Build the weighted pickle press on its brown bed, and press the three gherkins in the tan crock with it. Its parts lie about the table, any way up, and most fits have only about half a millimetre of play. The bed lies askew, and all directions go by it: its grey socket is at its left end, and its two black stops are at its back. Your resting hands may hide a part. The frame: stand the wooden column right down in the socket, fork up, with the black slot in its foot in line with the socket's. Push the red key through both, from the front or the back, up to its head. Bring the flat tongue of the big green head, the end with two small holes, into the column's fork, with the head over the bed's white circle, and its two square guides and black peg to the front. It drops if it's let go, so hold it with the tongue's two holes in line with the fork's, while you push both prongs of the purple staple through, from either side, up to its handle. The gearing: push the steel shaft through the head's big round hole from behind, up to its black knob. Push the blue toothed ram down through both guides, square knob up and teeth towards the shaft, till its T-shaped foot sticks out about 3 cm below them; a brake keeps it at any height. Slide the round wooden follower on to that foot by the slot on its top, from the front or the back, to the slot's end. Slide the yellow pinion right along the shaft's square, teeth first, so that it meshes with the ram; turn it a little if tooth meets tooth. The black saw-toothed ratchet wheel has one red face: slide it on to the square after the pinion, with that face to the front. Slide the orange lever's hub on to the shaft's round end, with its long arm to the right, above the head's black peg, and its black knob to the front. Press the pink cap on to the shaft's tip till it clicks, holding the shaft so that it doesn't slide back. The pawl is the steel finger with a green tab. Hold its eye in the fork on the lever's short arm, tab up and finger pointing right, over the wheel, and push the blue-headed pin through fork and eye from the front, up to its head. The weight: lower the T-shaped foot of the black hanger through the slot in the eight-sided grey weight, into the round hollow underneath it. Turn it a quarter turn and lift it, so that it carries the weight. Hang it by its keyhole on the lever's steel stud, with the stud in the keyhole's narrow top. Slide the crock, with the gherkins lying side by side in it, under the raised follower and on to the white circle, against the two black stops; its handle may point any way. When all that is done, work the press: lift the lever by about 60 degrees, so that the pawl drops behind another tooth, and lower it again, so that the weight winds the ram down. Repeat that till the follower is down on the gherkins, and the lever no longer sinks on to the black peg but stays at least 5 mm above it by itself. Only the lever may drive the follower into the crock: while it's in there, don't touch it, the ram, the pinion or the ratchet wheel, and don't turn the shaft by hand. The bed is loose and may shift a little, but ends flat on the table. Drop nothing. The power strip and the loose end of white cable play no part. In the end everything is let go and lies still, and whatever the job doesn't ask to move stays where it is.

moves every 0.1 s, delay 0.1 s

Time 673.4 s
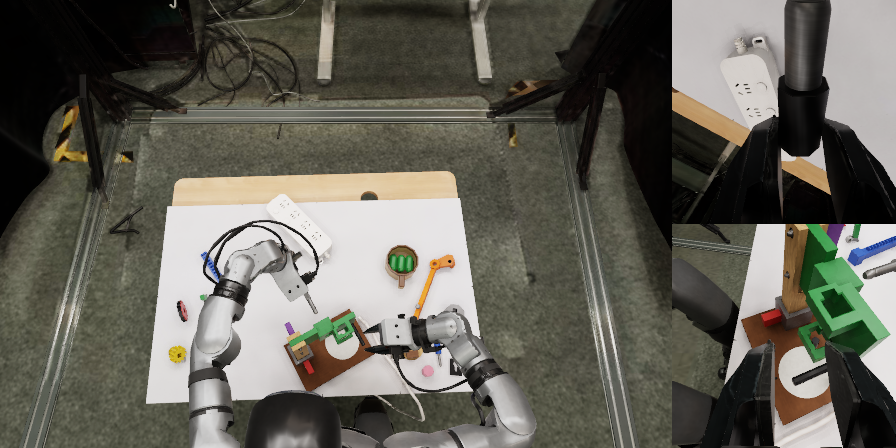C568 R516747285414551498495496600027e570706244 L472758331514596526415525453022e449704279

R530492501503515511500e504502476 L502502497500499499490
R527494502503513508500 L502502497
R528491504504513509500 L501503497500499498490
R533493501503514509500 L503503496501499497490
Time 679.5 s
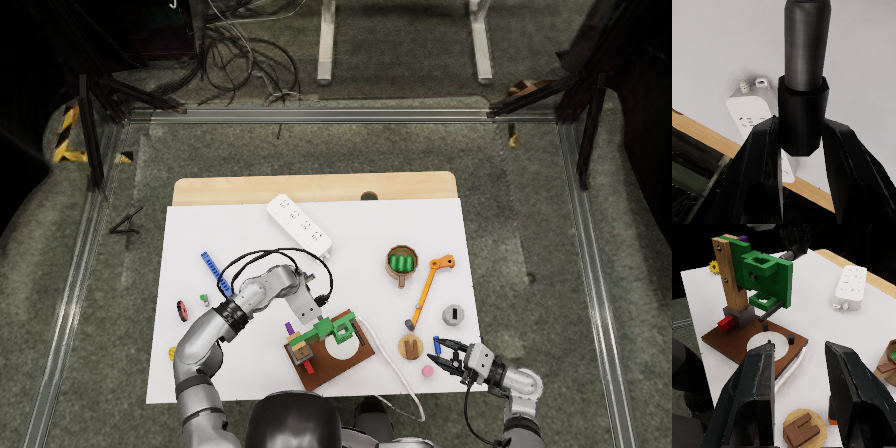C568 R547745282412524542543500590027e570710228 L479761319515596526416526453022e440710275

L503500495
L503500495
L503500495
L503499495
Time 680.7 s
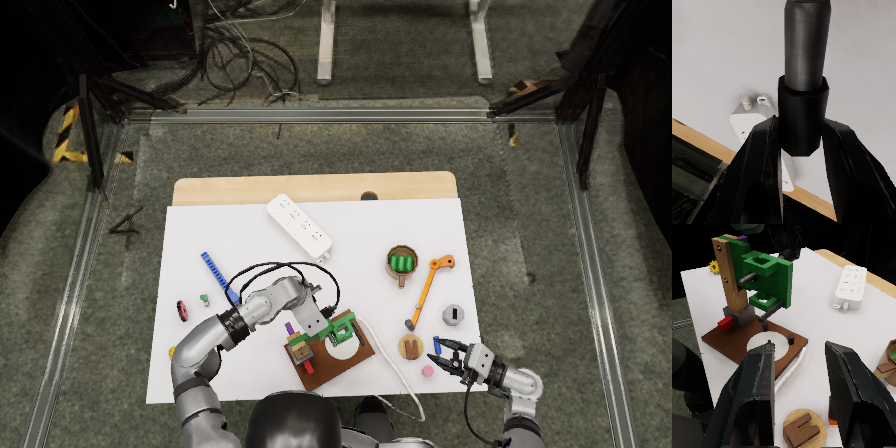C568 R547745282412524542543500590027e570710228 L483761313515596525416526452022e438712273

L503500495
L503499495
L503500496
L501500498
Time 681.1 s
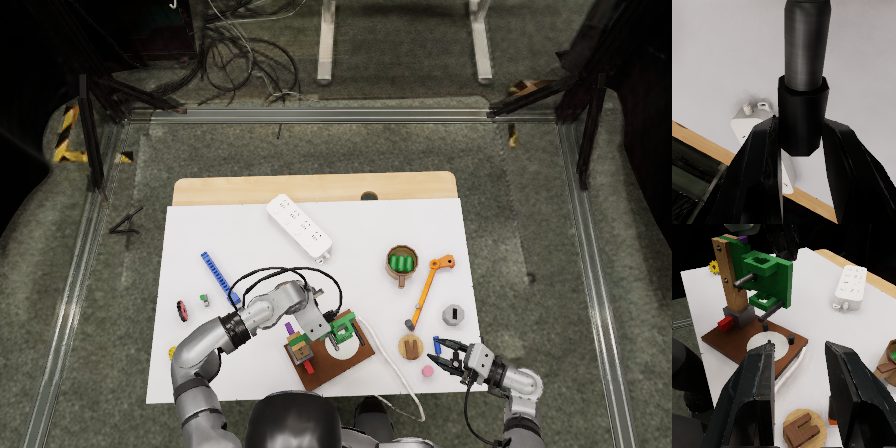C568 R547745282412524542543500590027e570710228 L484761311515596525416526452022e438713273

hold
hold
hold
hold
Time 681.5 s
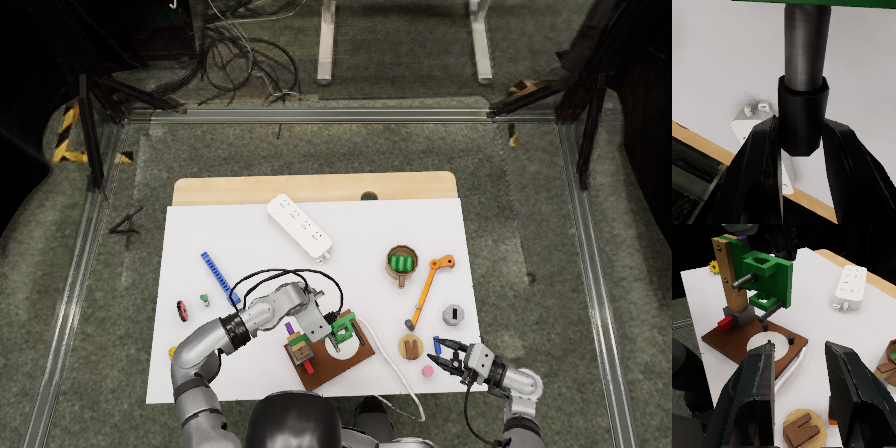C568 R547745282412524542543500590027e570710228 L484761311515596525416526452022e438713273

hold
hold
hold
hold
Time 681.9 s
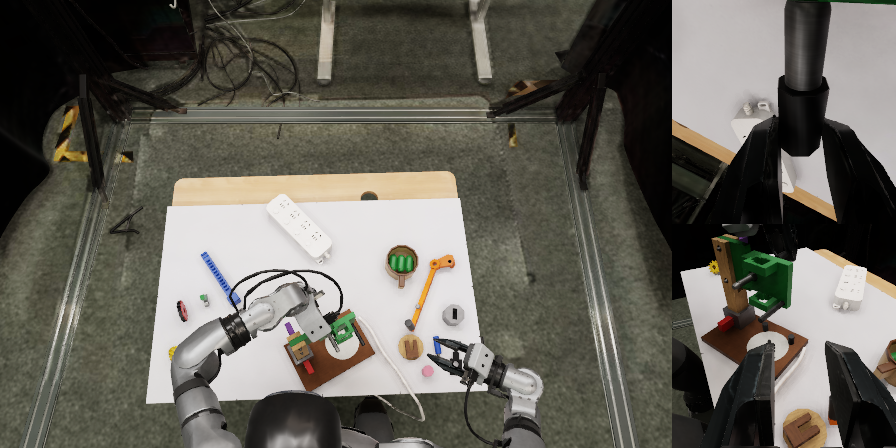C568 R547745282412524542543500590027e570710228 L484761311514596526416526453022e438713273

L500500501
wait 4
L501500499
L502500497
L503500496
L503500496
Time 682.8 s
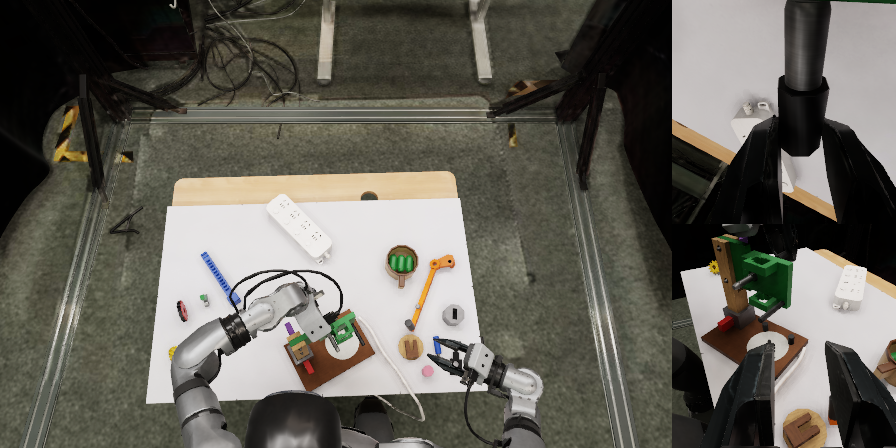C568 R547745282412524542543500590027e570710228 L484761311515595526416526453022e438714273

L504500494
L504501493
L504501492
L504501492
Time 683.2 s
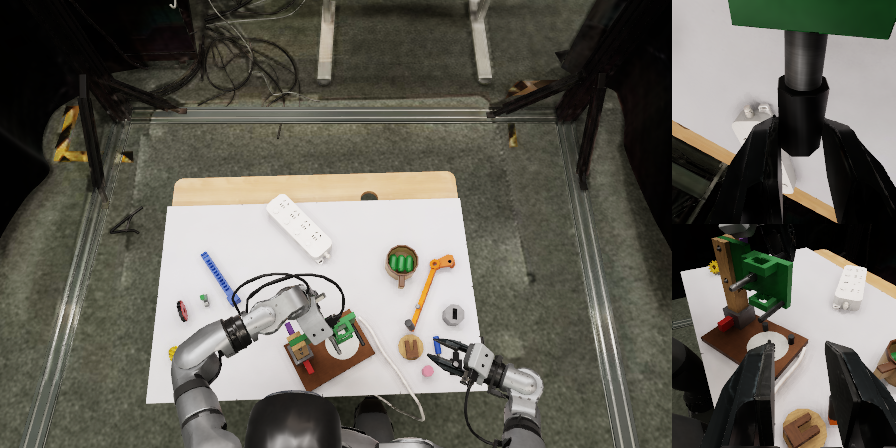C568 R547745282412524542543500590027e570710228 L485761309515595526416526452022e438714272

L505501491
L505501492
L505501492
L505501492
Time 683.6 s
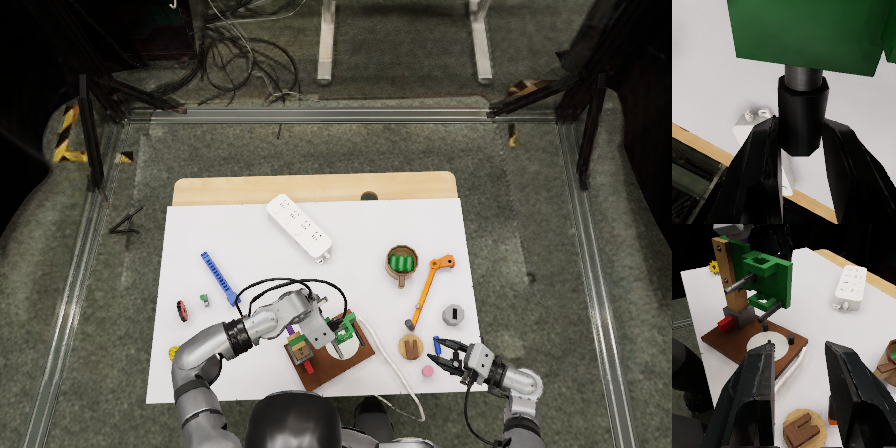C568 R547745282412524542543500590027e570710228 L486761307514595526416526452022e438715272

L505501492
L505501491
L506501491
L505501491e501496502
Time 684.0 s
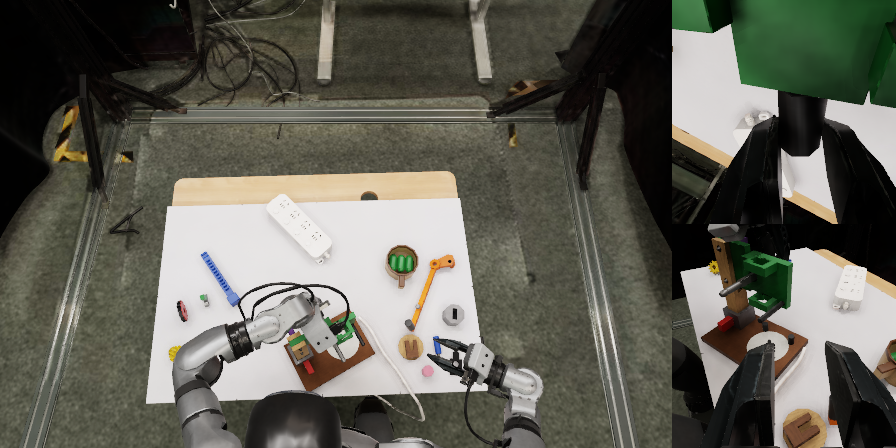C568 R547745282412524542543500590027e570710228 L487761305514595526416526452022e438715272

L504501494e500495502
L503501495
L503501496
L503501496
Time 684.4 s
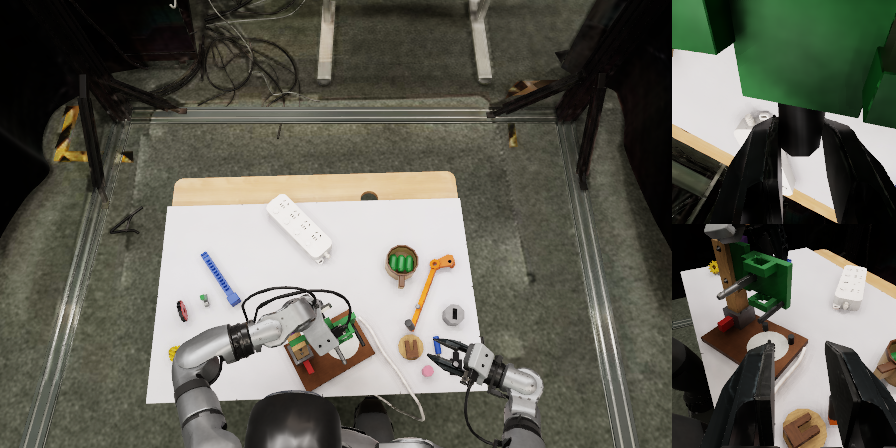C568 R547745282412524542543500590027e570710228 L488761305514595527416526452022e438715272

L503501496
L503501497
L503501497
L503501497
L503501497
L503501497
L502501497
L500500500500500500490
L500500500
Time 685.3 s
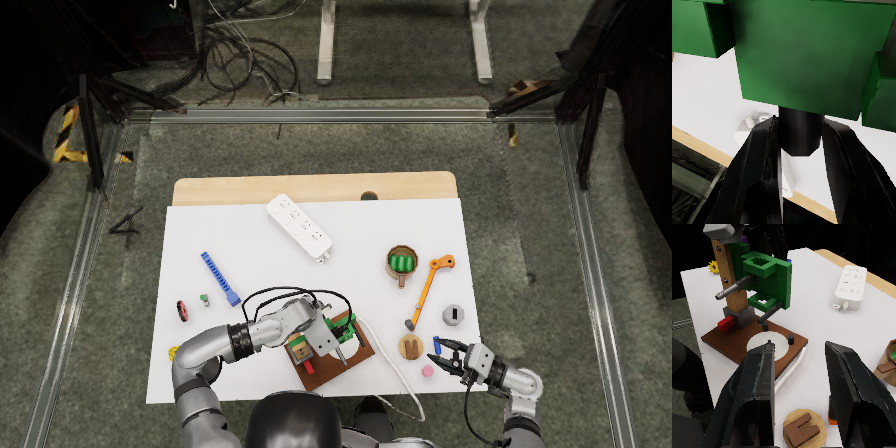C568 R547745282412524542543500590027e570710228 L488761304514595527416526452022e438714272

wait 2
L500500500500500500520
L500500500500500500520
L499488498500500500517
L497477496
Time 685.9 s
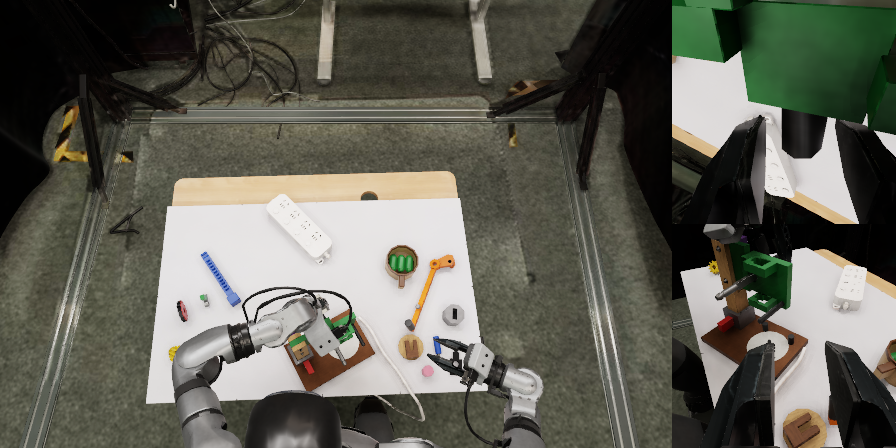C568 R547745282412524542543500590027e570710228 L488760304514595527416526453040e438713273

L488473507501498501500
L479476519503497501500
L474482525504496501500
L471490527504496502500e486483498
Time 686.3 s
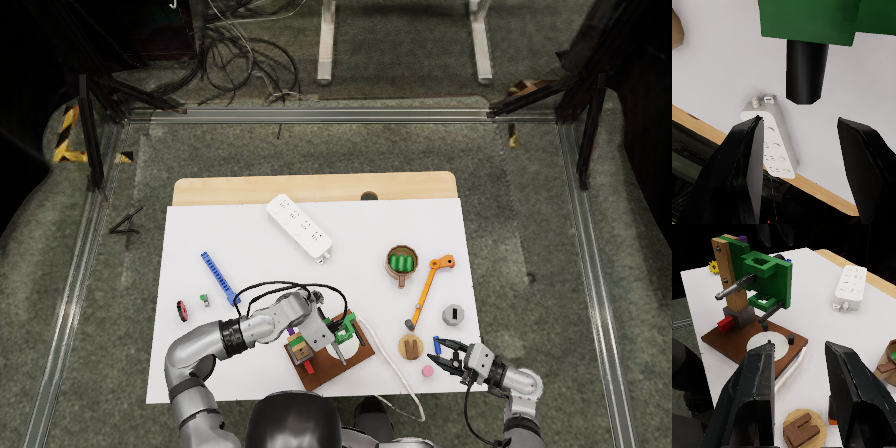C568 R547745282412524542543500590027e570710228 L483752308513594530417527452040e435709273

L468497528505495503500e487486497
L464502528504495504500
L462510523503495505510
L461512521502495506510
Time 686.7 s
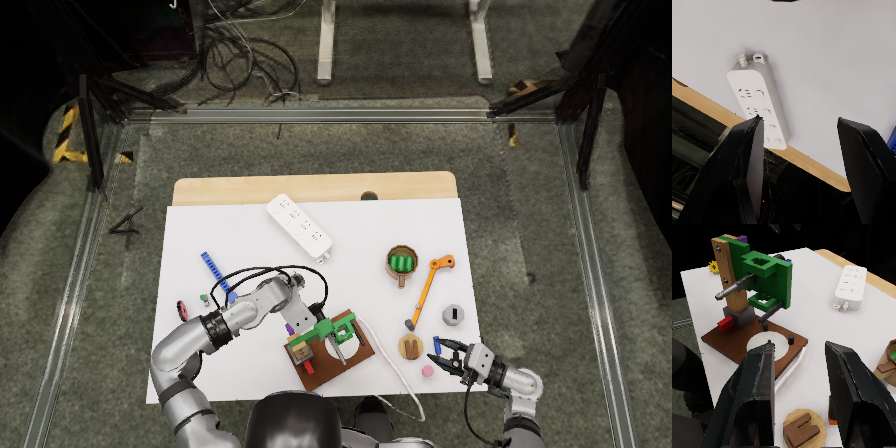C568 R547745282412524542543500590027e570710228 L473751317509593536418527450044e431706272

L459514520502495507506
L458519515501495509500
L457524509500495510500
L458526506499495510500
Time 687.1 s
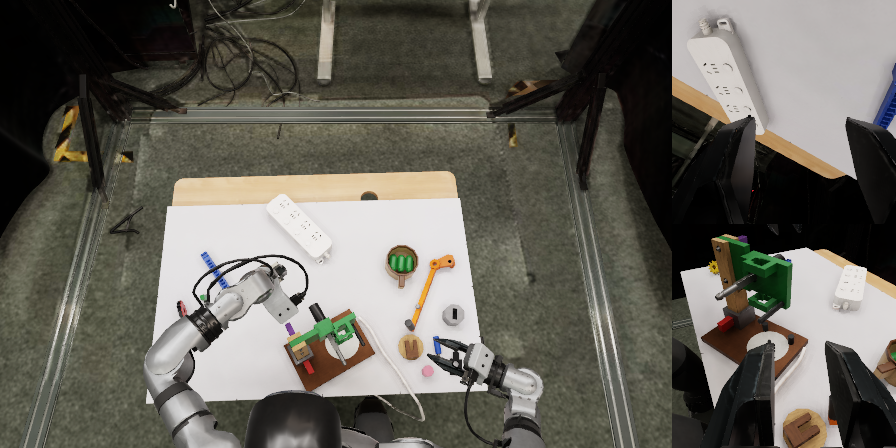C568 R547745282412524542543500590027e570710228 L461757321501593537418522447050e429706270

L459528502498496510500
L460530498497496510500
L460531495496496510500
L470520497497497507500
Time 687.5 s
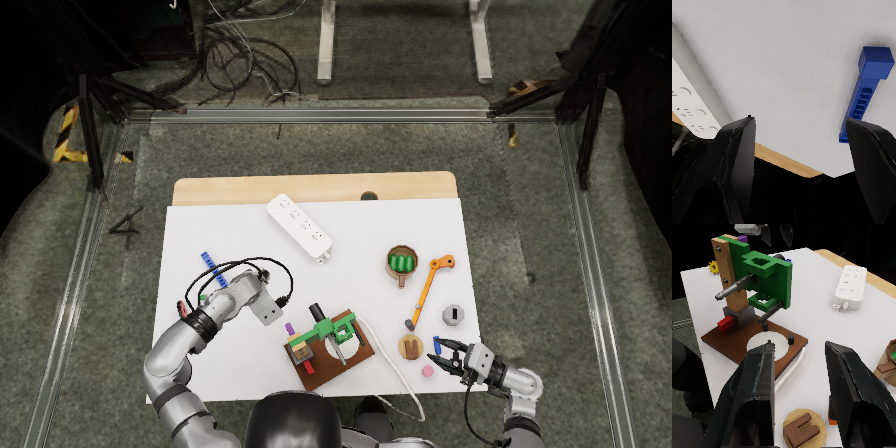C568 R547745282412524542543500590027e570710228 L450767320492594533419513443050e428708269

L472521494497498507500
L474524491496498507500
L472527490495497507500
L475523492496498507500
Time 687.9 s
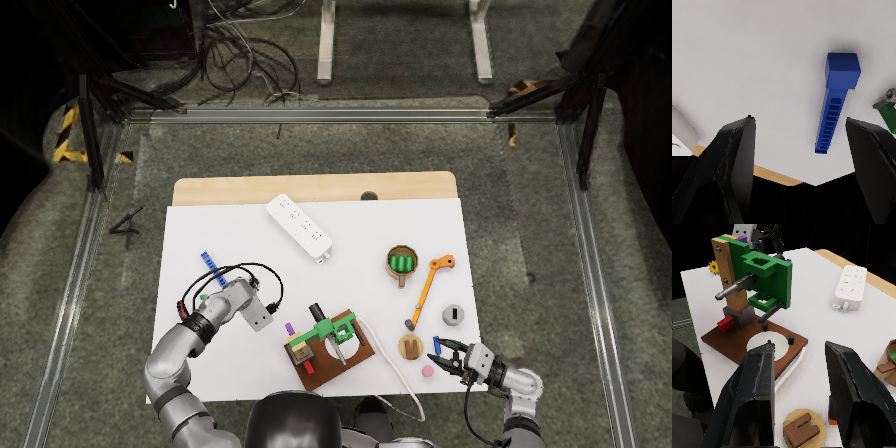C568 R547745282412524542543500590027e570710228 L444775318487595529419507442050e428710268

L479520494497498505500
L483518496498499505500
L486515498498499504500
L486513498499499504500
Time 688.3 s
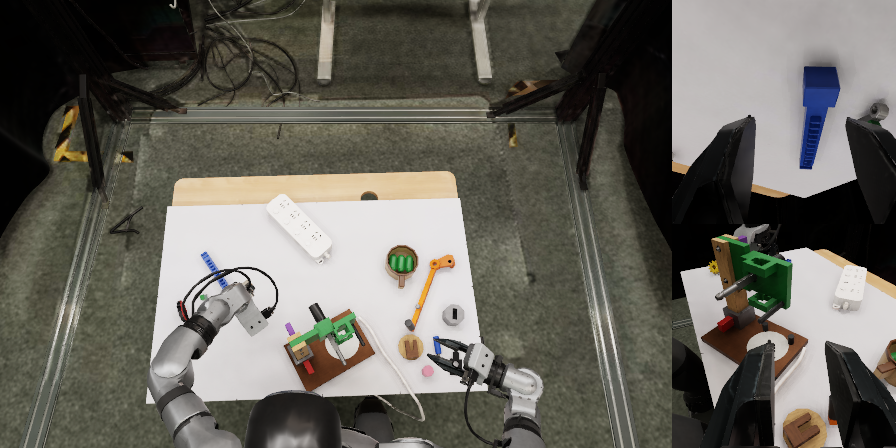C568 R547745282412524542543500590027e570710228 L441780317485595527419504442050e429713268

L486511498499499504500
L487510497499499504500
L488509498498499504500
L487509497498499503500
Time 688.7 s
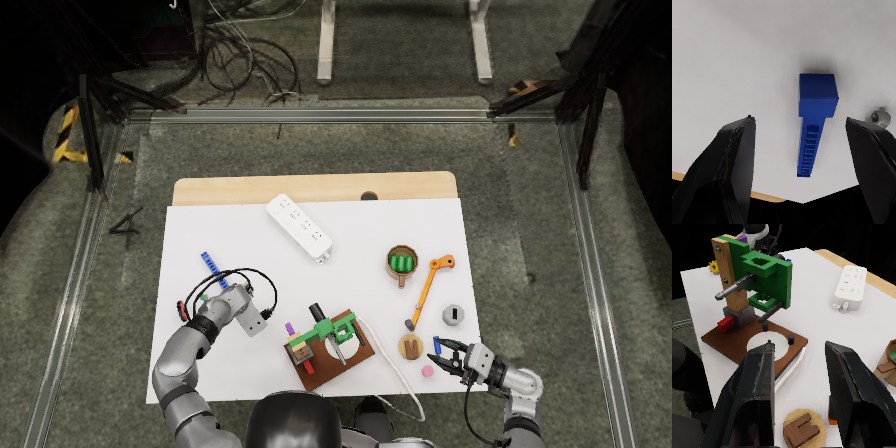C568 R547745282412524542543500590027e570710228 L440783317484595527419503441050e431714268

L487509497498499503500e502507498
L488506497499499504500
L490502499500499503500
L491499500500499503500
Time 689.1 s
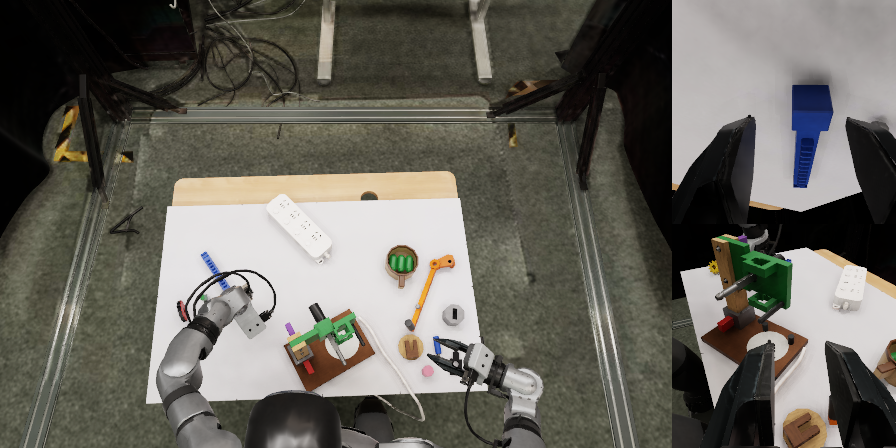C568 R547745282412524542543500590027e570710228 L439785316484595526419503442050e432716268

L491500499500498503500
L490501498499498503500
L490501498499499503500
L490501498499499503500
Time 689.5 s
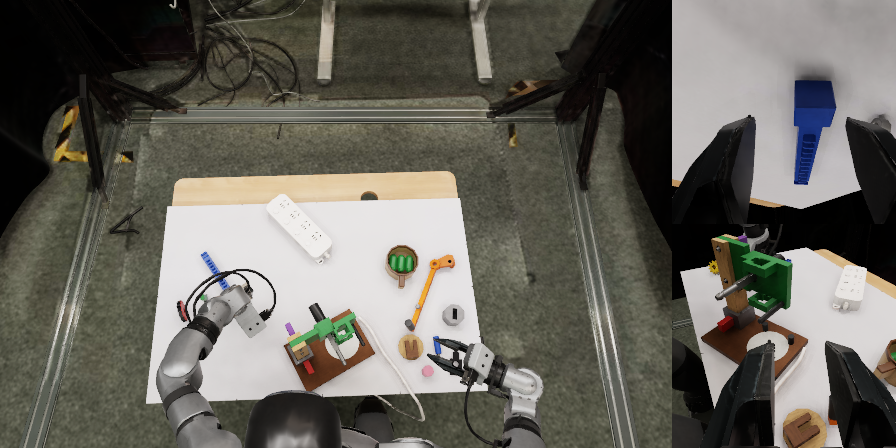C568 R547745282412524542543500590027e570710228 L439785316484595526419503441050e432716268

L491501498499499503500
L491501498499499503500
L491501498500499503500
L491501498500499503500
L490500499500498503500
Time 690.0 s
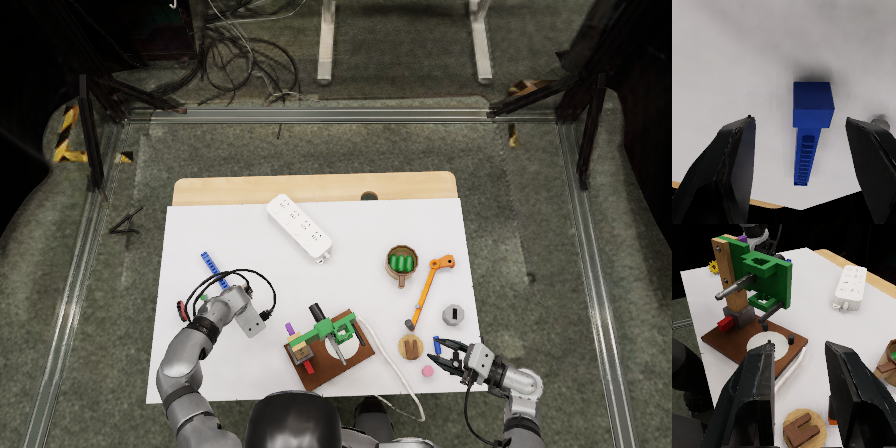C568 R547745282412524542543500590027e570710228 L439786316484595526419503441050e432716268

L490500499499498504500
L490500498499499503500
L490500499499499503500
L491500499
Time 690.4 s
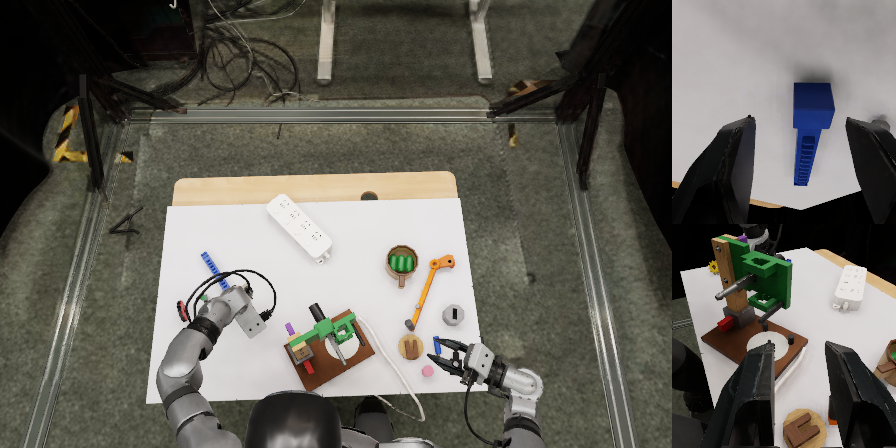C568 R547745282412524542543500590027e570710228 L439786316484595526419502441050e432716268

L490500499499498503500
L492500499500499503500
L492500499500499503500
L492500499500499503500
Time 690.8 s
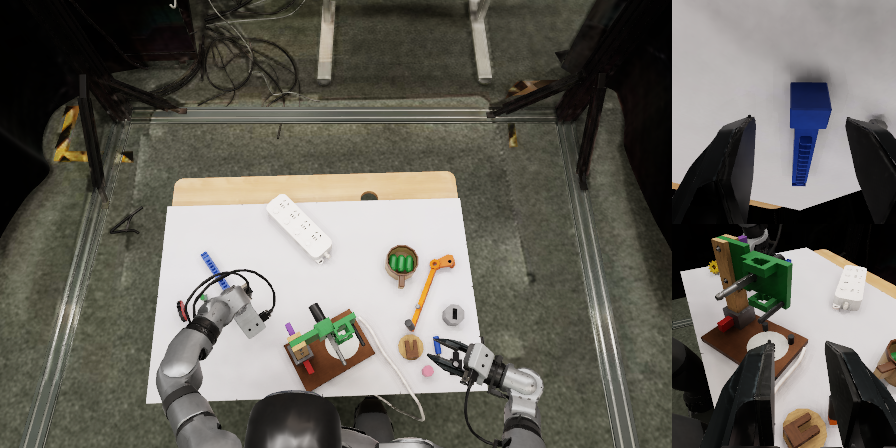C568 R547745282412524542543500590027e570710228 L439786316484595526419502441050e432716268

L491500499499499503500
L491500499499499503500
L490500498499499503500
L491500499500499503500
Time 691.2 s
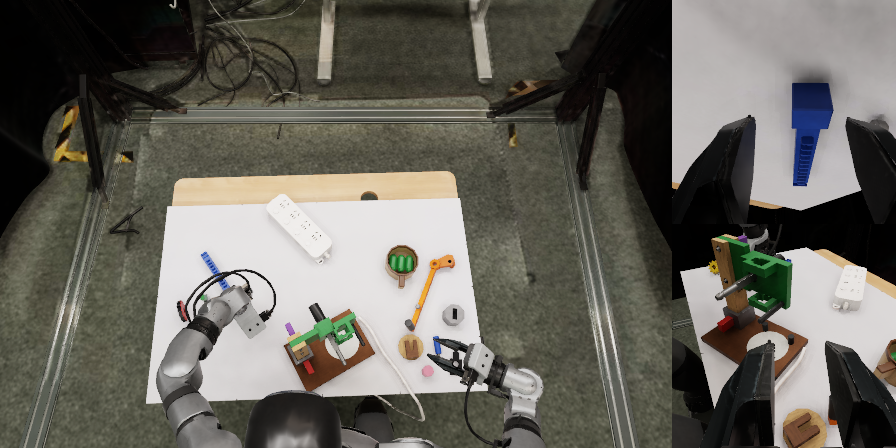C568 R547745282412524542543500590027e570710228 L439786316484595526419502441050e432716268

L491500499500499503500
L489501499500499503500
L488502499499499503500
L486504499499499503500
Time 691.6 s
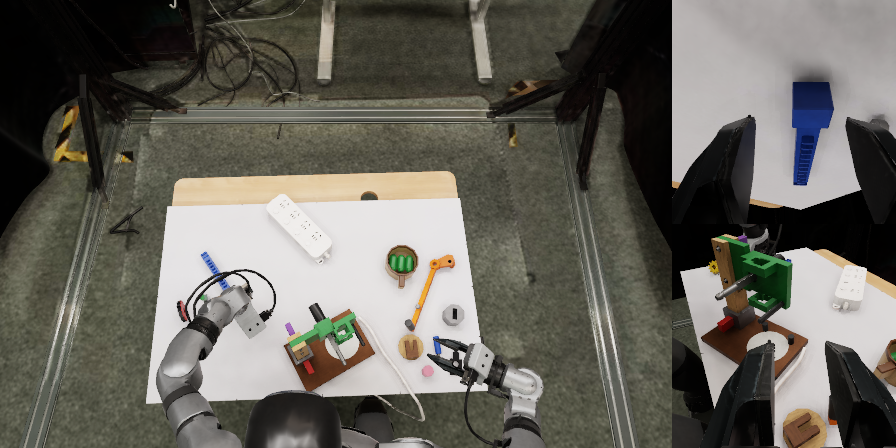C568 R547745282412524542543500590027e570710228 L439786316485595526419503442050e432716268

L485504499499499504500
L487504499499499504500
L487504499499499504500
L487506499499499503500
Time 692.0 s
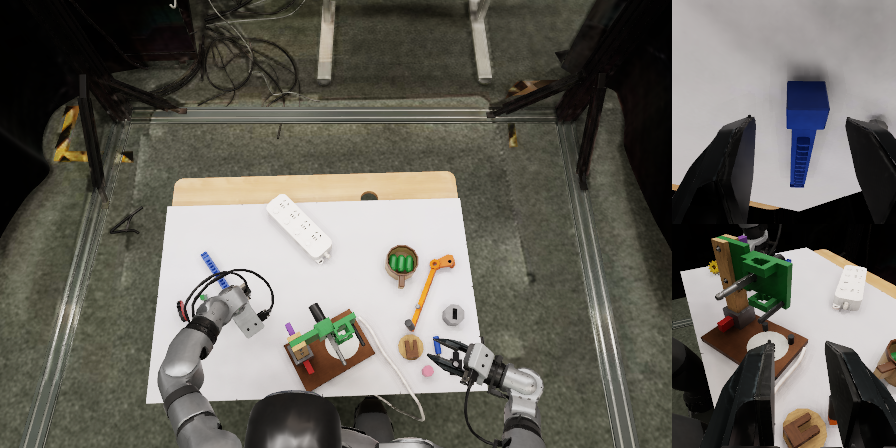C568 R547745282412524542543500590027e570710228 L437787316484595526419502441050e433717268

L488507500499500503500
L489508500499500503500
L488506499499499504500
L488505500500499504500
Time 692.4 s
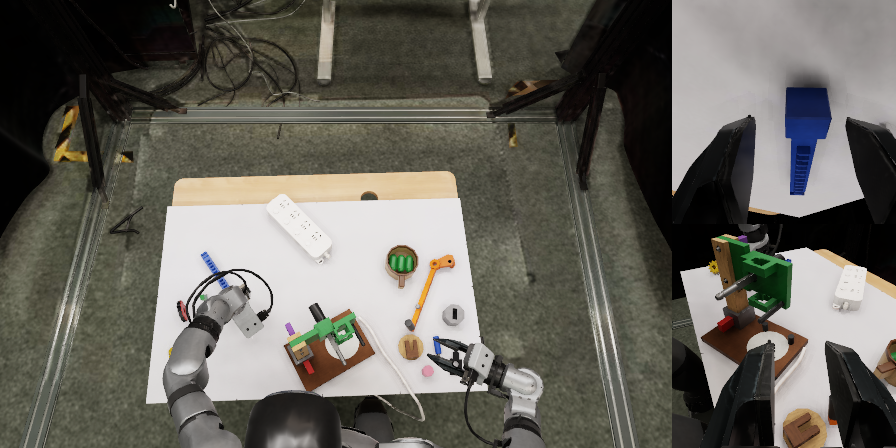C568 R547745282412524542543500590027e570710228 L437789317485595526419503441050e435718269

L488506500500499504500
L488507500499499504500
L487506499499499504500
L486506499499499505500
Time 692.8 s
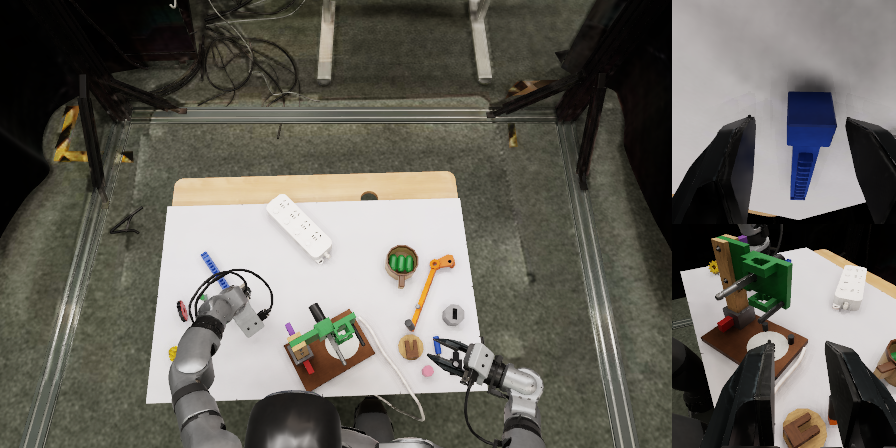C568 R547745282412524542543500590027e570710228 L437791317485595526420503441050e437719270

L486505500499500504500
L486507500499500504500
L485504499499499505500
L485502499499499505500
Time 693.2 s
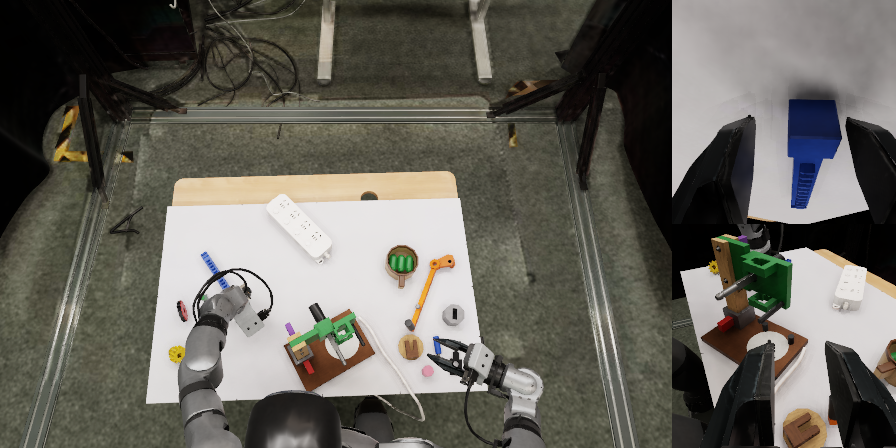C568 R547745282412524542543500590027e570710228 L437793318485595526419503441050e441720270

L486500499499499505500
L486500498499500505500
L487499498499500505500
L489499498500500504500
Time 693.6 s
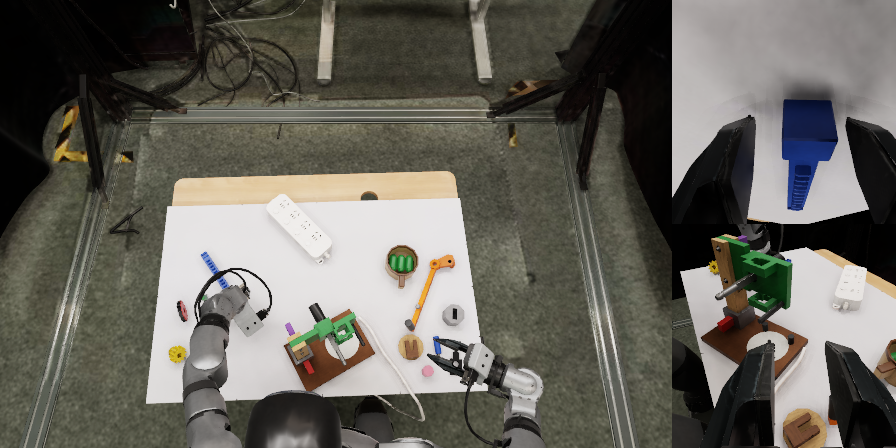C568 R547745282412524542543500590027e570710228 L436793318484595526420503440050e442720271

L488499498499500505500
L489500498499500504500
L489501497499499504500
L488500498499499504500
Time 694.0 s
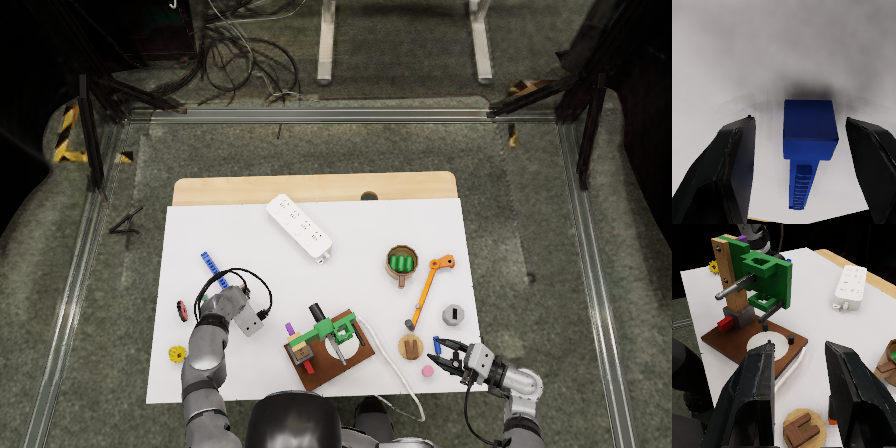C568 R547745282412524542543500590027e570710228 L436793318484595526420503441050e442720271

L489499499500500504500
L488500498499499504500
L488499498499500504500
L489500497499499504500
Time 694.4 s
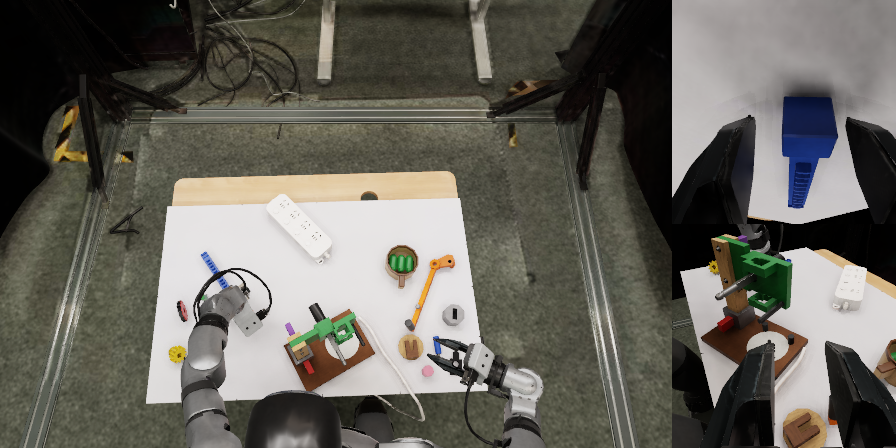C568 R547745282412524542543500590027e570710228 L436793318484595526420503441050e441720271

L488499498499500504500
L488500499499499504500
L488501497499499504500
L489500498499500505500e498500499
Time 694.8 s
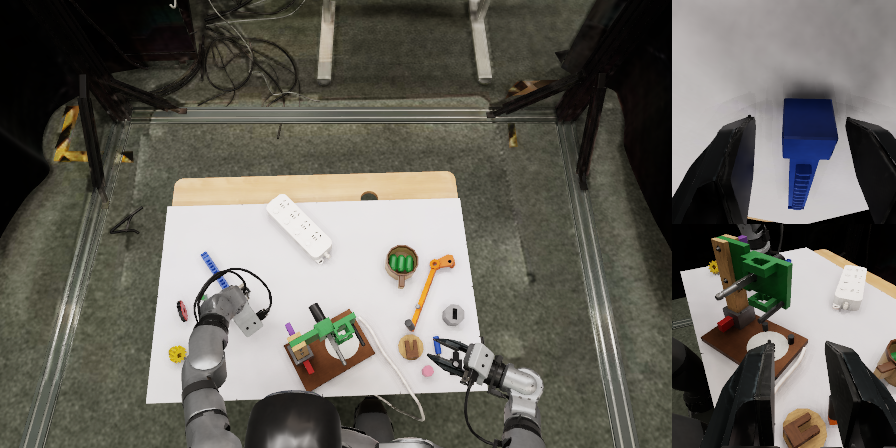C568 R547745282412524542543500590027e570710228 L436793318485595526420504441050e442720271

L488499499500500505500
L489500498499499504500
L489500497499499504500
L487500496499499504500
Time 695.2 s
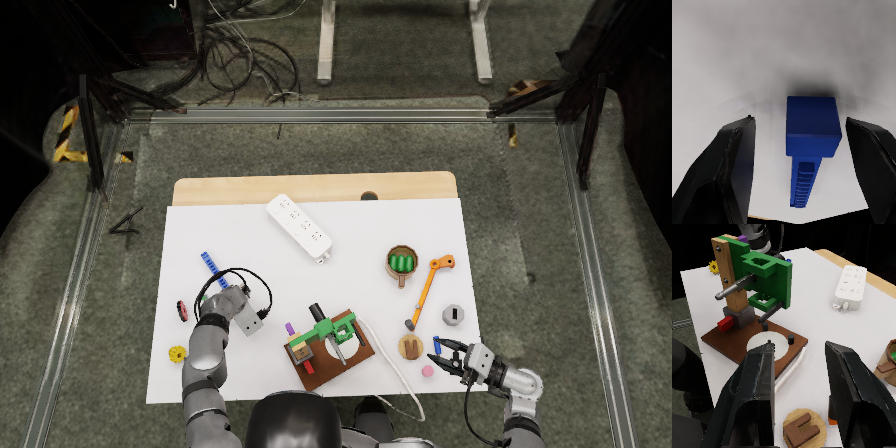C568 R547745282412524542543500590027e570710228 L436793319484595526420503441050e442720271

L489500497499500504500
L488501497499499504500
L489501497499499504500
L489501497499499504500
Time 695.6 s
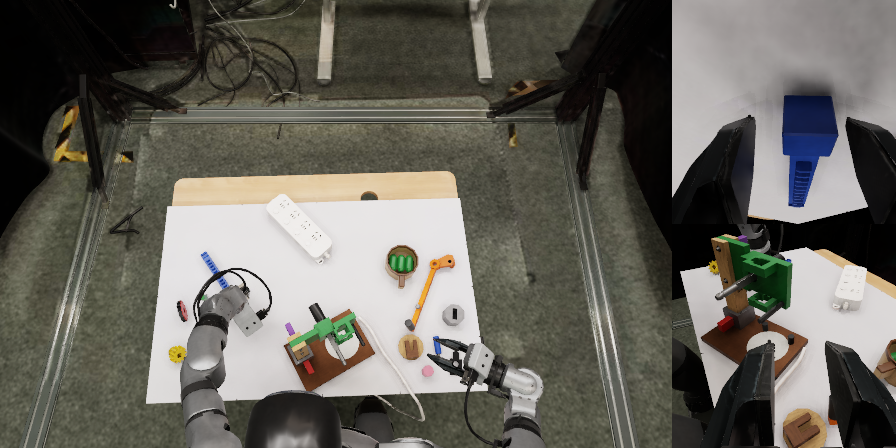C568 R547745282412524542543500590027e570710228 L436793318484595526420503441050e441720271

L489501497499500504500
L486501496499499504500
L486501495499499504500
L486501495499499504500
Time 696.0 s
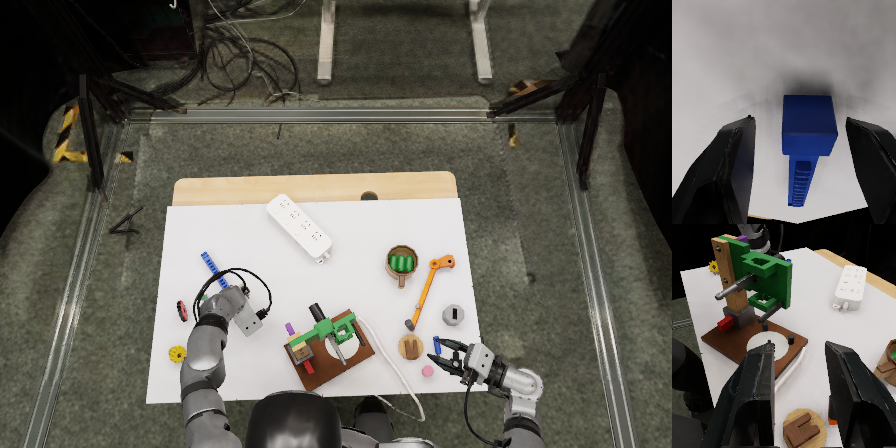C568 R547745282413524542543500590027e570710228 L435793318484595527419503441050e441720270

L488501497499499504500
L489501497498499504460
L488501497498499504460
L488500498499500504463
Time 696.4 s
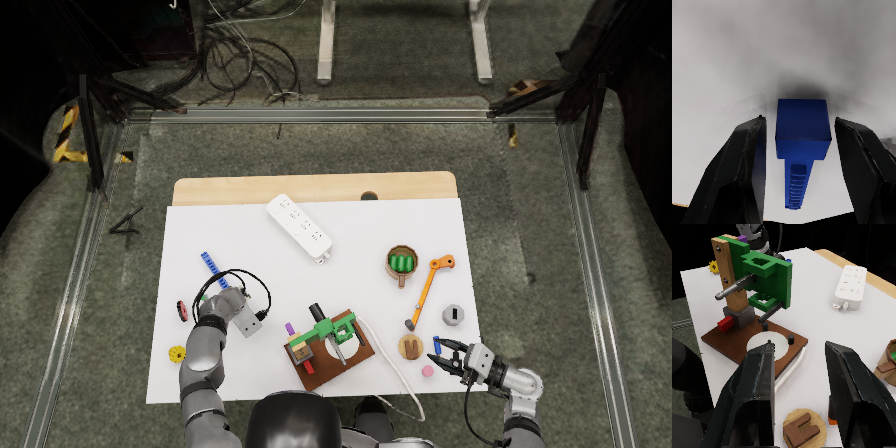C568 R547745282413524542543500590027e570710228 L435793318484595526420503440026e441720270

L489499498499500504475
L489499498499500504475
L488499498499500504475
L488499498500499504490
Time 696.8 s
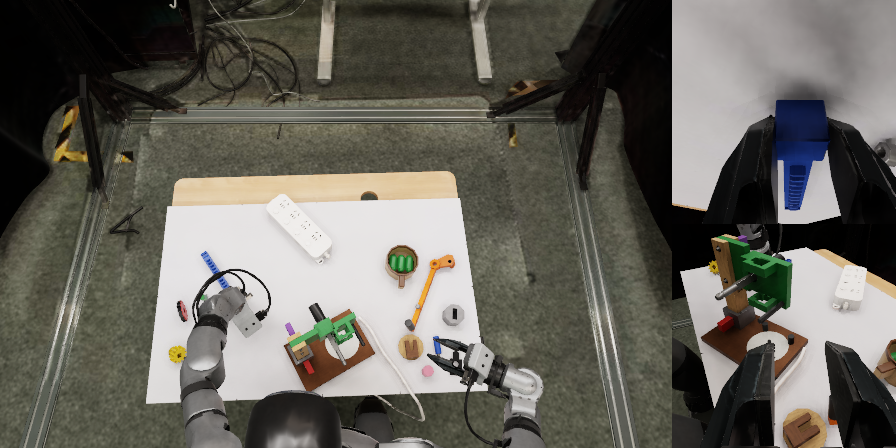C568 R547745282413524542543500590027e570710228 L435793318484595526420503441026e441720270

L488499498499499505490
L488500498500499504490
L488500498499499504490
L489499499499500504490
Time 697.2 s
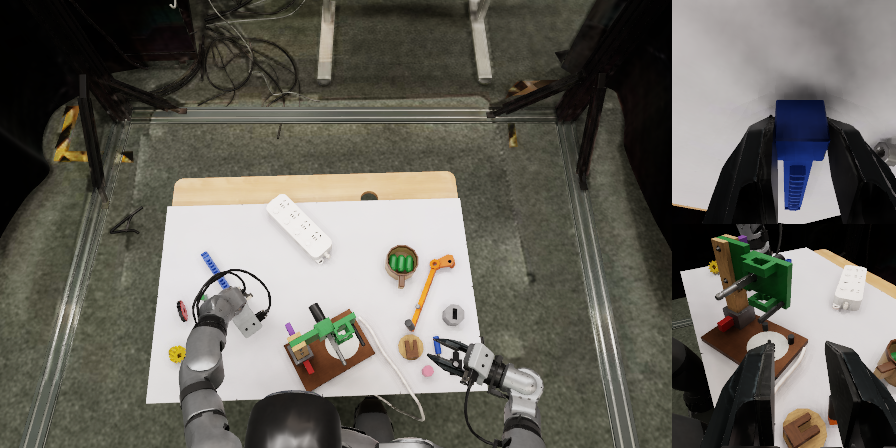C568 R547745282413524542543500590027e570710228 L435793318484595526420503441026e441720270

L489500498499500504490
L489499499499500504490
L489499499500500504490
L488500498499499504490
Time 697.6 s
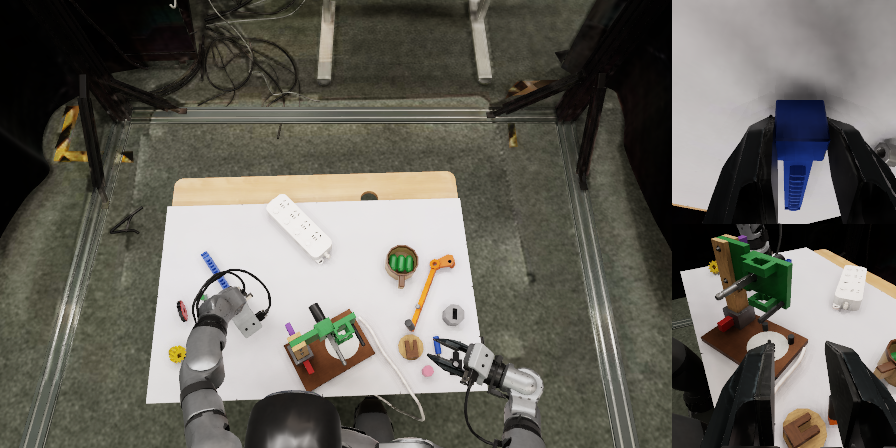C568 R547745282413524542543500590027e570710228 L435793318484595526420503441026e441720270

L489500498500499504490
L488500498499499504490
L488499498499500504490
L489500498499499504490
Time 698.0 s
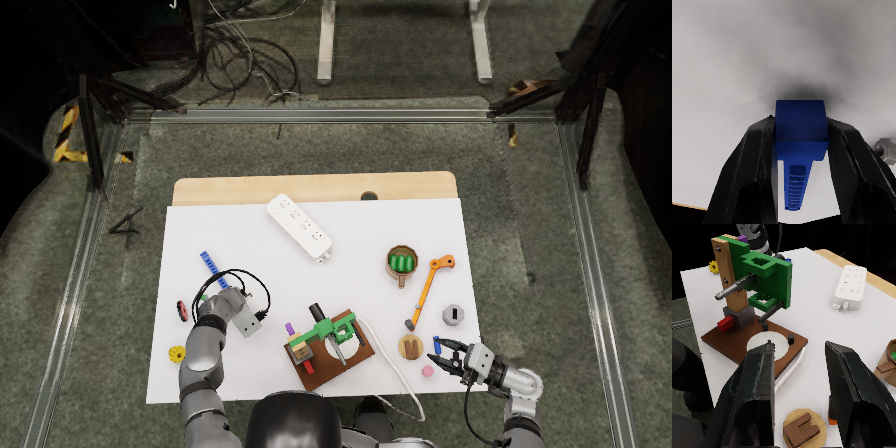C568 R547745282413524542543500590027e570710228 L435793318484595526420503441026e440720270

L489499498499500504490
L488499498499499504490
L489499498499499504490
L488499499500499504490
L488499499500499504490
L488499499500499504490
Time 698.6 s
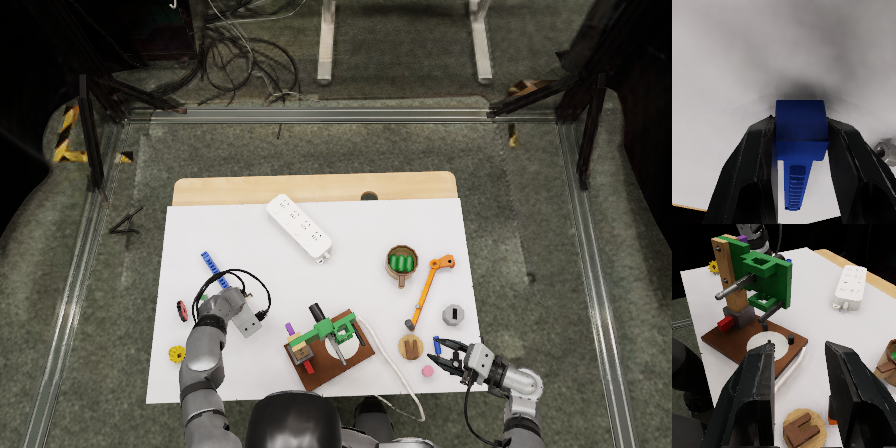C568 R547745282413524542543500590027e570710228 L435793318485595526419503441026e441720270

L488500498499499504490
L488500498499499504490
L488500497499499504490
L488500498499499504490
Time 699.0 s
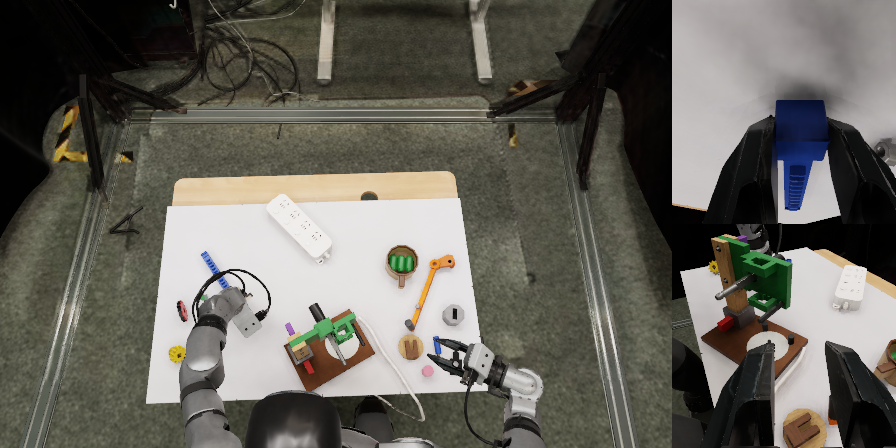C568 R547745282413524542543500590027e570710228 L435793318484595526420503441026e441720270

L488500498499499504490
L488500498499499504490
L489499498499500504490
L489499498499500504490
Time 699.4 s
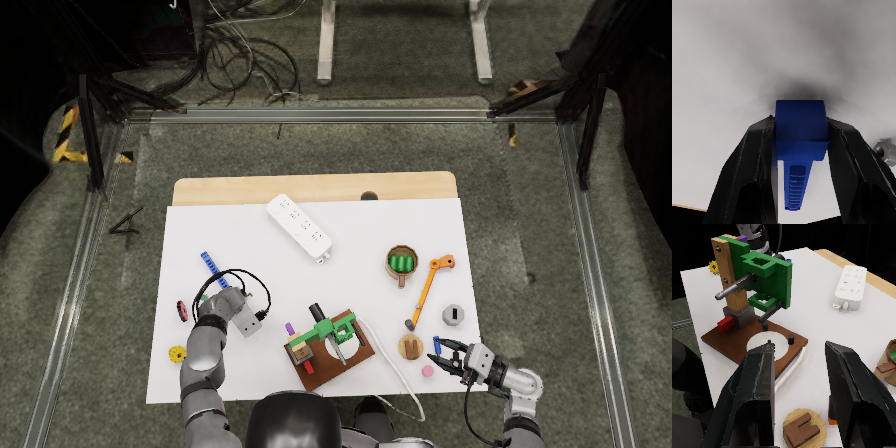C568 R547745282413524542543500590027e570710228 L435793318484595526420503441026e441720270

L488499498499499504490
L487499498499499504490
L488499498500499504490
L489490498500500504490
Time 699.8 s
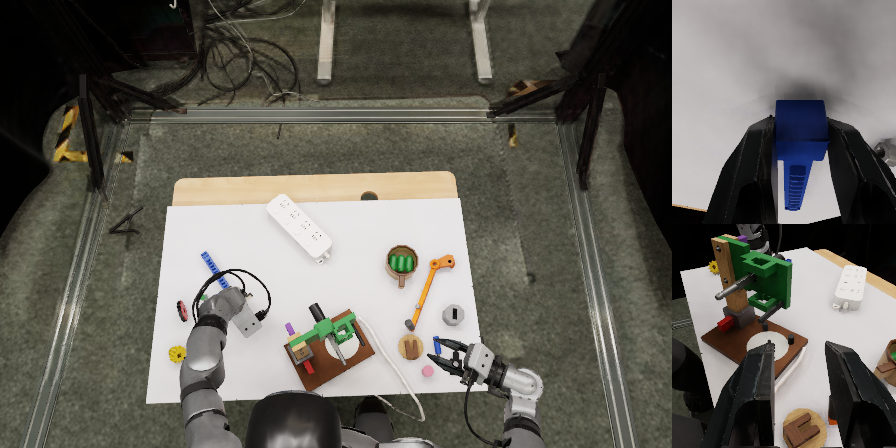C568 R547745282413524542543500590027e570710228 L435793318484595526419503441026e439719270

L490480499500500504490
L493464499500498502490
L499454499500497499490
L503442501501495494490
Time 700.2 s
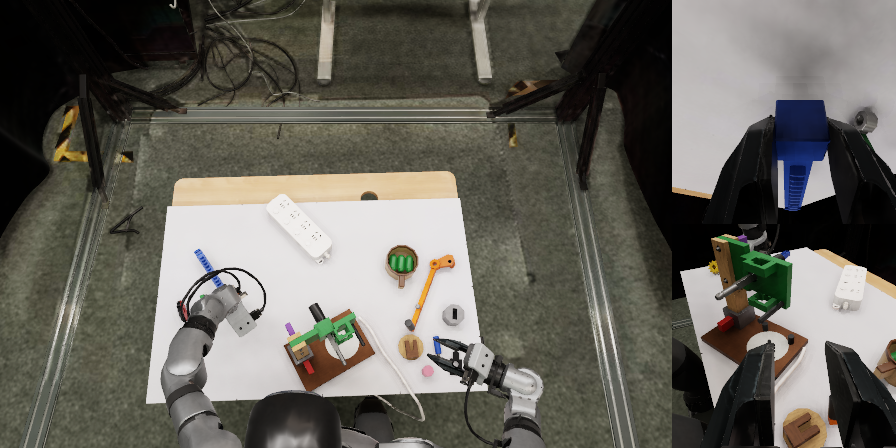C568 R547745282413524542543500590027e570710228 L432783317482595526420501440026e431714268

L506438500501494491490
L508436499502491488490
L510436499502489485490
L512438499503487483490
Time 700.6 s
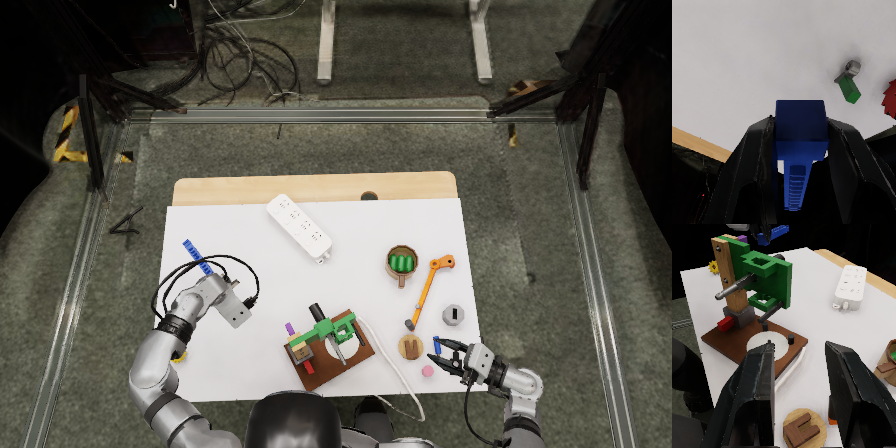C568 R547745282413524542543500590027e570710228 L434762318491596527427512433026e422705264

L513439499503487481490
L513445498503487481490
L513448498503487480490e490492489
L513453497503487480490e492495489
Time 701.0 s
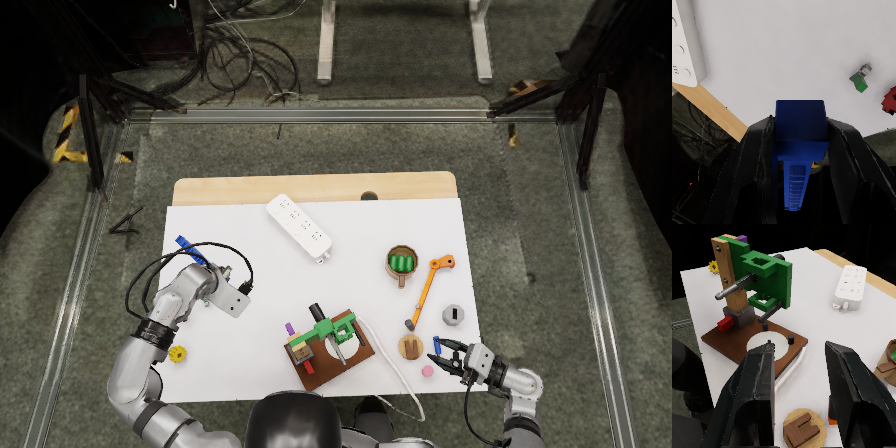C568 R547745282413524542543500590027e570710228 L439743318507595531442529424026e418699260

L513454498504487479490
L512456498504487480490
L512460496503488479490
L513464495502488479490
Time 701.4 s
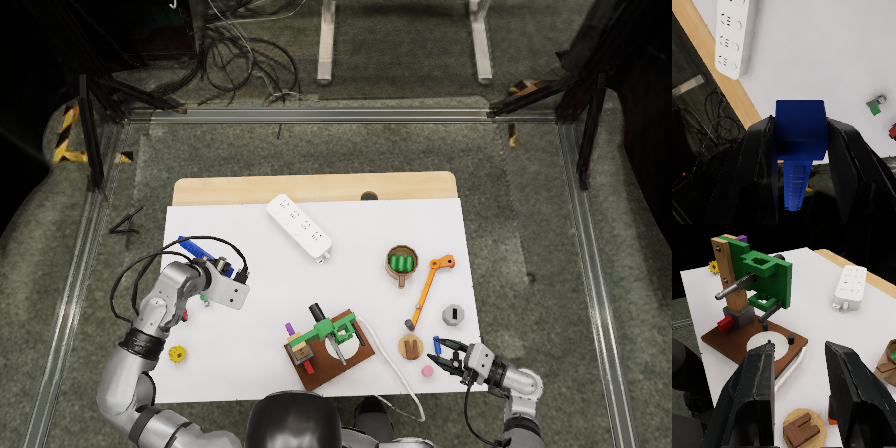C568 R547745282413524542543500590027e570710228 L445729317524589538461545420026e415697257

L513466495502488479490
L514468495502489479490
L514469495501489479490
L516471494500490478490
